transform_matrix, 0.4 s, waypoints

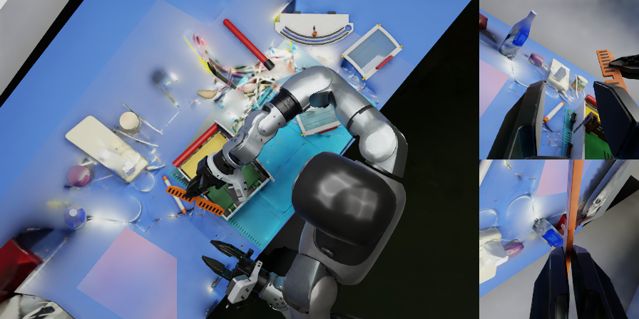R 285 114 162, 32 76 -56, -35 64 68, 4. L 179 189 138, 100 4 6, 1 -87 49, 37. Camera 130 154 1206, 10 -15 -98, -84 -55 0
right matrix: -0.882 -0.349 0.318 0.285 0.020 0.645 0.764 0.114 -0.471 0.680 -0.561 0.162; gripper: 0.004
left matrix: -0.069 0.008 0.998 0.179 0.489 -0.872 0.040 0.189 0.870 0.490 0.056 0.138; gripper: 0.037

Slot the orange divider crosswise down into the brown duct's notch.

right matrix: -0.940 -0.062 0.335 0.282 0.084 0.912 0.403 0.039 -0.330 0.407 -0.852 0.143; gripper: 0.000
left matrix: -0.070 0.015 0.997 0.179 0.488 -0.872 0.047 0.191 0.870 0.490 0.054 0.138; gripper: 0.038
